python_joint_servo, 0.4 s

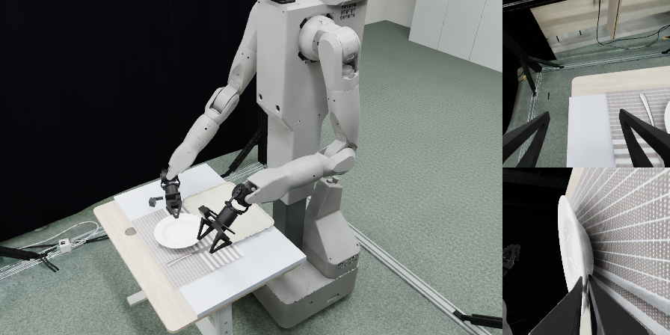R joints -16 -18 32 44 -70 -44 38, 547 -85 35, 29 88 -37, -11 -35 -93, 7. L joints -6 9 0 -96 0 39 0, 594 296 210, 78 8 -62, -2 -99 -14, 89. Torso joints -135. Base. Camera 1077 1328 1298, -45 -69 -56, -84 54 0
right.servo_j([-0.284, -0.315, 0.565, 0.762, -1.217, -0.775, 0.661])
right.gripper.move(0.007)
left.servo_j([-0.105, 0.160, 0.006, -1.682, 0.008, 0.686, 0.008])
left.gripper.move(0.089)
torso.move(-0.135)
base.move(0.000, 0.000, 0.000)

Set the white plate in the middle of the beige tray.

right.servo_j([-0.262, -0.347, 0.599, 0.858, -1.305, -0.786, 0.545])
right.gripper.move(0.000)
